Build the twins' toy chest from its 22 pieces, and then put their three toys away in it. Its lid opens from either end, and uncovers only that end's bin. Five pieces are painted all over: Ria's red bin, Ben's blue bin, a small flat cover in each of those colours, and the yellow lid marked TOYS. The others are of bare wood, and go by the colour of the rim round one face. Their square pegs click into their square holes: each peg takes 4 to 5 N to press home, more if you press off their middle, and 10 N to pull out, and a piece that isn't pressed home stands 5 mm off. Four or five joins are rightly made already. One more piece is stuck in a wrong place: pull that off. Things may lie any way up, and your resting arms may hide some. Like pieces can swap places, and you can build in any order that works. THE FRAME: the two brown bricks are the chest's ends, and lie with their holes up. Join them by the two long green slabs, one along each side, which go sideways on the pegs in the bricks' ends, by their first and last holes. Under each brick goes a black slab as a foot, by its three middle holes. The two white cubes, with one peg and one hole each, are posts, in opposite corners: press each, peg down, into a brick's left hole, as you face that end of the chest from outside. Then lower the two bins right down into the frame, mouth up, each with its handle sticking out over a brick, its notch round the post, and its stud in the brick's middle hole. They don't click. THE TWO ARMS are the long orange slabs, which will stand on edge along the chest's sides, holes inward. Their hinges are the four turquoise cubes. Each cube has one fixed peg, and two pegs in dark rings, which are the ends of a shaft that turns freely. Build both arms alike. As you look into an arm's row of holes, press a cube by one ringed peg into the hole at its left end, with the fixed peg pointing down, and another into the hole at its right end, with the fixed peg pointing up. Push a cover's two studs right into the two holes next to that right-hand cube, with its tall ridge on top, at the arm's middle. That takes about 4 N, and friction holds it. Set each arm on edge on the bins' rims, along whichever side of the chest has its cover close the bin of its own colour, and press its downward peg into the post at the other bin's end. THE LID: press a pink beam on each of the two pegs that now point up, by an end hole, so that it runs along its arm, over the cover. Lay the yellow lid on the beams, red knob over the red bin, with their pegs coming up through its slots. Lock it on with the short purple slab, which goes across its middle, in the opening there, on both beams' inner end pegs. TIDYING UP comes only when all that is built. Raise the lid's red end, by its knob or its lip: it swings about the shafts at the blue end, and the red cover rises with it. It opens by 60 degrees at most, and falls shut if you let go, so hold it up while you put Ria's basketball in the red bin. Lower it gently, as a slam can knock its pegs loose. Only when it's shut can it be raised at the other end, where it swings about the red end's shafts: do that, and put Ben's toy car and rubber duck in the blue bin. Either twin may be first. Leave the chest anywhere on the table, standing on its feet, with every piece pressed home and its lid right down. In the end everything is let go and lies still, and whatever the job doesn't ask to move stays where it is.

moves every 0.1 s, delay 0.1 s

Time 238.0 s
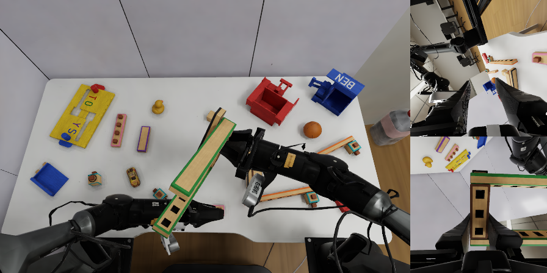C567 R499626306409510539462446425031 L502665271595532503469591528050

R499502500497500502490 L479502527500486505492
R499502500497500502490 L479506532500483506500
R499502500497500501490 L478506537500481507500
R499502500497500502490 L482505532499483506500
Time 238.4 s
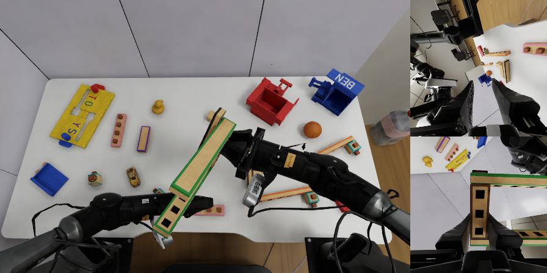C567 R499626306409510539462446425031 L496664279592535516462589523039

R499502500497500502490 L480504533499482506500
R499502500497500502490 L478502537500480505500
R499502499497500502490 L481500532500483504500
R499502499497500502490 L479499534500482504500
